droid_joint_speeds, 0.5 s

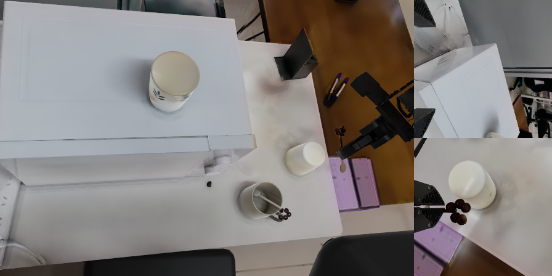R joints 52 -136 -22 -97 -106 51 16, 376 -356 120, -16 6 -99, 56 -82 -13, 5. L joints 42 28 84 -148 40 68 -61, 265 450 343, 77 -29 -57, -34 -94 1, 108. Camera 123 218 849, 32 -25 -91, 1 -96 27

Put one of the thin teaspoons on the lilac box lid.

[0.78, -0.82, 0.49, 0.75, -0.11, 0.07, 0.34, 1.00, 0.00, 0.00, 0.00, 0.00, 0.00, 0.00, 0.00, 0.00]
